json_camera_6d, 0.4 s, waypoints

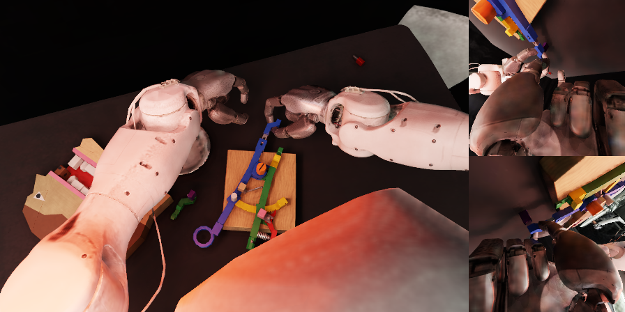R 84 -66 831, -49 43 76, 18 90 -40, 6, tips -46 -86 191, -46 -102 194, -28 -77 96, -8 -81 89, 9 -88 81. L 19 -104 803, 50 30 81, -5 -93 37, 28, tips -54 74 195, -51 111 195, -29 79 95, -10 81 92, 9 87 82. Camera 801, 0 -37 -93
{"right": {"position": [0.084, -0.066, 0.831], "rotation": [0.851, 0.062, 0.522, 0.178, 0.901, -0.396], "gripper": 0.006, "thumb": [-0.046, -0.086, 0.191], "index": [-0.046, -0.102, 0.194], "middle": [-0.028, -0.077, 0.096], "ring": [-0.008, -0.081, 0.089], "little": [0.009, -0.088, 0.081]}, "left": {"position": [0.019, -0.104, 0.803], "rotation": [-0.865, 0.225, 0.448, -0.048, -0.927, 0.372], "gripper": 0.028, "thumb": [-0.054, 0.074, 0.195], "index": [-0.051, 0.111, 0.195], "middle": [-0.029, 0.079, 0.095], "ring": [-0.010, 0.081, 0.092], "little": [0.009, 0.087, 0.082]}}

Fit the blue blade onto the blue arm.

{"right": {"position": [0.081, -0.060, 0.828], "rotation": [0.851, 0.061, 0.521, 0.178, 0.901, -0.396], "gripper": 0.000, "thumb": [-0.046, -0.086, 0.191], "index": [-0.046, -0.101, 0.194], "middle": [-0.028, -0.077, 0.096], "ring": [-0.008, -0.081, 0.089], "little": [0.009, -0.088, 0.081]}, "left": {"position": [0.019, -0.104, 0.803], "rotation": [-0.865, 0.225, 0.448, -0.048, -0.927, 0.372], "gripper": 0.030, "thumb": [-0.053, 0.074, 0.195], "index": [-0.051, 0.111, 0.195], "middle": [-0.029, 0.079, 0.095], "ring": [-0.010, 0.081, 0.092], "little": [0.009, 0.087, 0.082]}}
